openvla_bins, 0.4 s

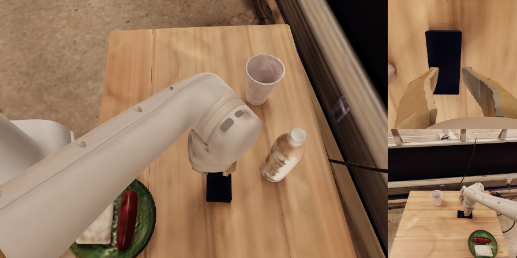R 46 92 637, 1 46 89, -100 -3 3, 62. Camera 680, -1 -46 -89

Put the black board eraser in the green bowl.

131 130 132 126 128 129 124
